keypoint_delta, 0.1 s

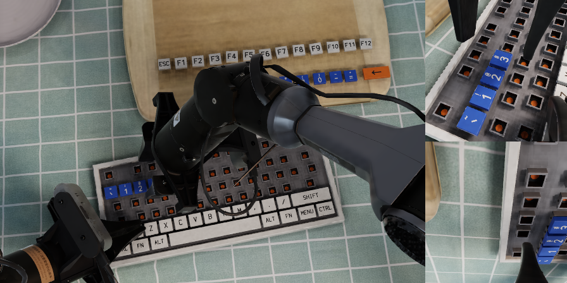R -95 821 241, -47 88 -12, 21 -2 -98, 43. L -121 840 175, 68 58 45, 55 2 -84, 0. Camera 872, -2 94 33, 100 3 0

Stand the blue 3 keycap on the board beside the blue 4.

R498511495500500506501500497 L496506496493509496493509496
